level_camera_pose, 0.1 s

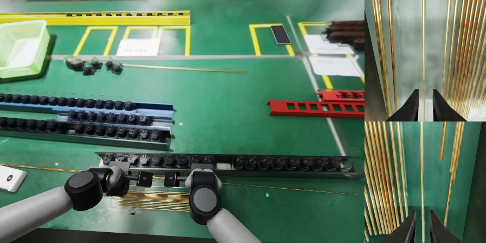R 31 638 127, 0 100 1, 7 -1 100, 12. L -224 641 139, 0 100 0, -6 0 -100, 12. Camera 662, -4 86 51, 100 5 0
R508660282500600501507499600012 L444660285500600500494500400012

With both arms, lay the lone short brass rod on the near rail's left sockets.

R508661282500600501507499600012 L444662285500600500494500400013
